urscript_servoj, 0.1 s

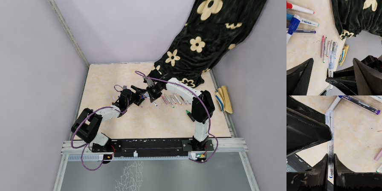R joints 38 110 93 -53 -16 5, 292 -10 115, 8 44 -90, 60 -74 -31, 11. L joints -33 86 35 26 2 -85, 336 46 120, 75 -52 -41, 31 -28 91, 81. Camera -159 27 963, 50 2 -87, -1 -100 -3
servoj([0.6690, 1.9140, 1.6247, -0.9174, -0.2769, 0.0958]) # right
rq_move(227) # right
servoj([-0.5711, 1.5029, 0.6164, 0.4576, 0.0426, -1.4813]) # left
rq_move(40) # left

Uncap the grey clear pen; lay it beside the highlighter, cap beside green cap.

servoj([0.6522, 1.8826, 1.6079, -0.9436, -0.3864, 0.0046]) # right
rq_move(255) # right
servoj([-0.6344, 1.4785, 0.6017, 0.4724, -0.0413, -1.5117]) # left
rq_move(91) # left
